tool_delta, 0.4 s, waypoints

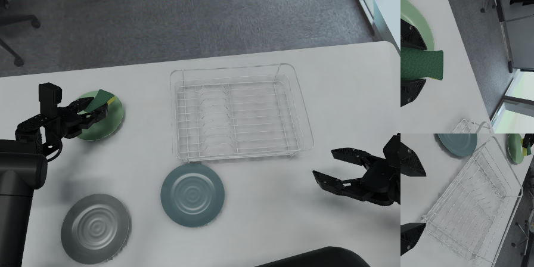R 303 629 206, -49 71 51, 72 1 69, 71. L -311 724 424, 36 56 75, 90 -1 -43, 46. Camera 819, 0 91 41, 100 0 0

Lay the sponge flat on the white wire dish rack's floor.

R500500500500500500501 L593578483491501508488
